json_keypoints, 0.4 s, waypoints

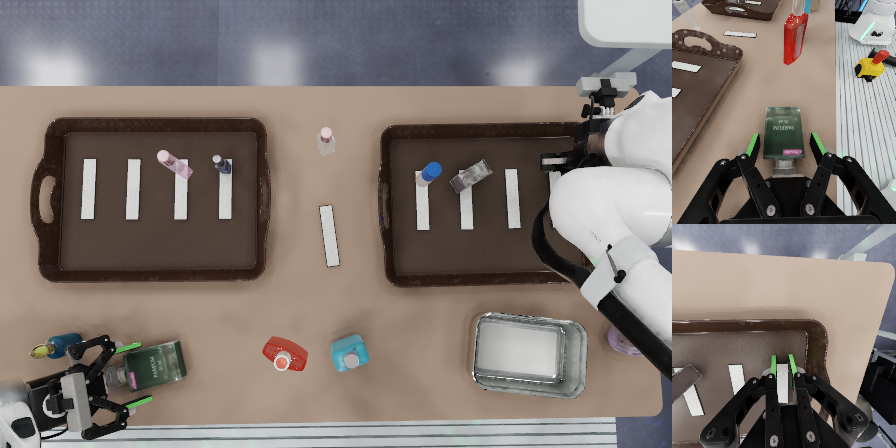R 657 -405 17, 14 1 -99, 1 -100 0, 23. L 302 310 30, 18 -72 -66, -97 -25 0, 84. Camera 465 13 854, 10 -3 -99, 0 -100 3
{"right": {"points": [640.3, -405.5, 135.9, 657.1, -383.4, 17.3, 657.8, -425.9, 17.1]}, "left": {"points": [280.3, 397.2, 109.5, 252.0, 297.5, 29.8, 352.4, 323.0, 29.7]}}

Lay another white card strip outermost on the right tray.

{"right": {"points": [640.5, -405.9, 135.1, 657.5, -377.1, 16.5, 658.1, -432.8, 16.2]}, "left": {"points": [281.7, 396.3, 98.3, 274.4, 301.6, 18.5, 335.4, 317.7, 18.8]}}
